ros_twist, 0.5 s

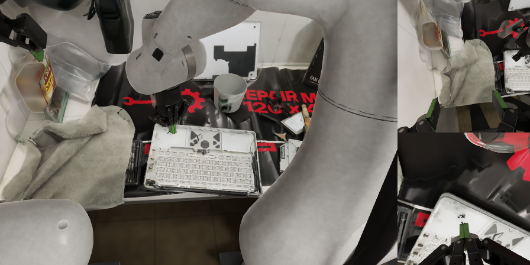R 439 -20 44, -15 -8 -99, 50 -87 0, 2. L 345 269 371, 43 -1 -90, -2 -100 0, 87. Camera -125 -5 694, 64 -11 -76, -10 -99 6

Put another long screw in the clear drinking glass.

right_twist: {linear: {x: -0.001, y: 0.002, z: 0.007}, angular: {x: 0.00, y: 0.00, z: 0.00}}
right_gripper: {position: 0.000}
left_twist: {linear: {x: 0.000, y: 0.000, z: 0.000}, angular: {x: 0.00, y: 0.00, z: 0.00}}
left_gripper: {position: 0.087}
